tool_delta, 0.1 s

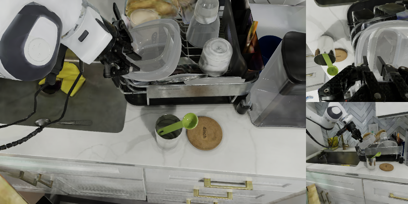R -40 528 373, 51 85 13, 12 -22 97, 24. Camera 963, 0 89 45, 100 -1 0

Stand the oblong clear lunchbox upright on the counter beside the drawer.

R500500507500499501476
